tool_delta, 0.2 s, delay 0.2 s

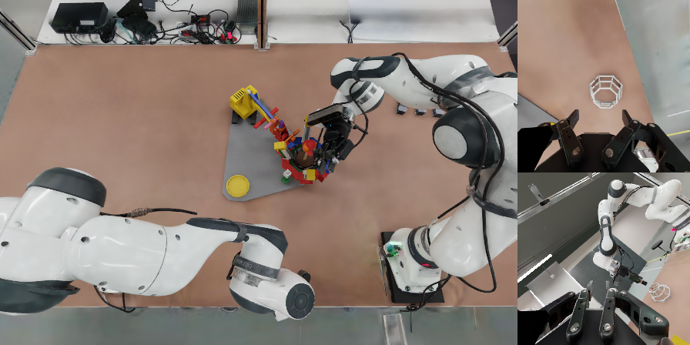R 195 737 281, -35 -20 -91, -67 73 10, 27. L 0 939 -1, -22 96 16, -43 5 -90, 85. Camera 1058, 0 94 34, 100 0 0

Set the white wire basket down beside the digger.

R512493499502505497501 L509506505494500502500
